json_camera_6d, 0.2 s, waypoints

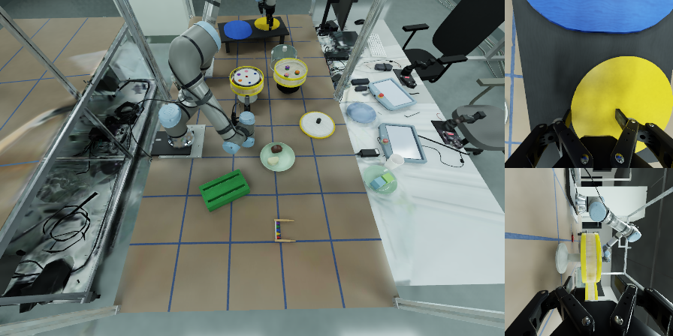R -30 -407 1224, -2 -87 49, -1 -49 -87, 88. L 139 -1182 1681, -1 42 91, -19 -89 41, 88. Camera 998, -1 -49 -87
{"right": {"position": [-0.030, -0.407, 1.224], "rotation": [-1.000, 0.020, 0.003, -0.013, -0.487, -0.873], "gripper": 0.088}, "left": {"position": [0.139, -1.182, 1.681], "rotation": [-0.981, 0.171, -0.086, -0.192, -0.890, 0.413], "gripper": 0.088}}

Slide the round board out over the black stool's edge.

{"right": {"position": [-0.030, -0.407, 1.224], "rotation": [-1.000, 0.020, 0.003, -0.013, -0.487, -0.873], "gripper": 0.088}, "left": {"position": [0.136, -1.197, 1.690], "rotation": [-0.981, 0.172, -0.086, -0.192, -0.890, 0.413], "gripper": 0.088}}
